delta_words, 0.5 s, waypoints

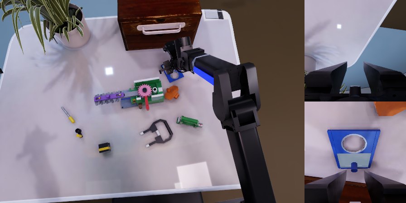R 80 717 413, -22 87 45, -91 -2 -42, 34. L -619 537 260, -34 84 41, -90 -18 -39, 36. Camera 759, -2 95 30, 100 2 0

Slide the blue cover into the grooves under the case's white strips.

R right 1 up 1 away 2 tipaway 0 open 1 L left 1 up 7 away 4 tipaway 1 cw 1 tipleft 1 open 1
